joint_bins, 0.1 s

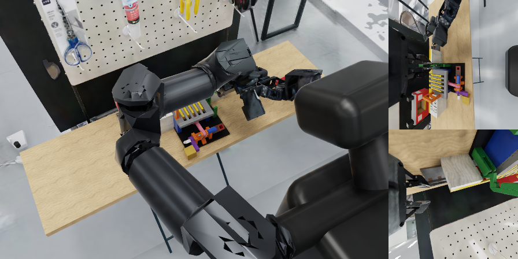R joints -41 -33 70 -59 9 2 -17, 651 -207 153, 92 29 -26, 33 -26 91, 37. L joints -83 14 -99 -87 -36 -9 -74, 500 -54 279, 42 0 -91, 1 100 0, 8. Camera -75 335 1080, 50 -26 -83, -45 -89 0

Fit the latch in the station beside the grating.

128 128 128 128 128 128 128 89 130 127 130 131 126 126 128 0
